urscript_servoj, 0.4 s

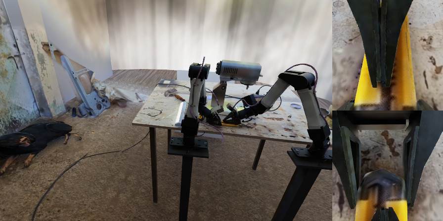R joints 43 122 53 30 -37 -25, 271 83 30, 5 86 -50, 100 -6 -1, 0. L joints -11 114 45 -10 56 76, 270 115 15, -5 -83 -56, -100 6 2, 42. Camera -774 325 649, 87 12 -48, 14 -99 0
servoj([0.7540, 2.1317, 0.9254, 0.5296, -0.6373, -0.4377]) # right
rq_move(255) # right
servoj([-0.1933, 1.9822, 0.7824, -0.1803, 0.9700, 1.3194]) # left
rq_move(136) # left

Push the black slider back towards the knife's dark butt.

servoj([0.6956, 2.0032, 0.8568, 0.4061, -0.6885, -0.4980]) # right
servoj([-0.1910, 1.9872, 0.7889, -0.1855, 0.9454, 1.3162]) # left
rq_move(255) # left
